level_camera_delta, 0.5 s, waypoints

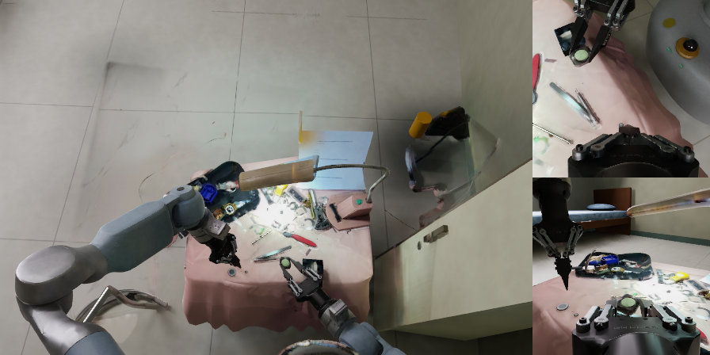R 65 1214 371, -58 28 77, 80 0 60, 31. L -69 1230 365, 41 88 -24, -51 0 -86, 0. Camera 1289, 1 88 47, 100 -1 0

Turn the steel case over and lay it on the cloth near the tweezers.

R432501501507499506484 L499502502500517500500
